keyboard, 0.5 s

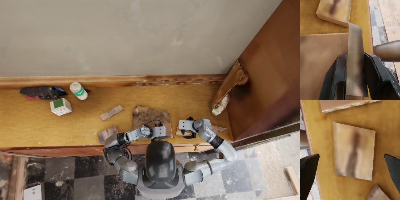R 219 1022 212, -34 94 3, 11 1 99, 82. L 88 1020 177, 74 67 0, 2 -2 -100, 20. Camera 1888, 1 93 36, 100 -1 0

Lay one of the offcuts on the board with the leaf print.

L> f10 x11
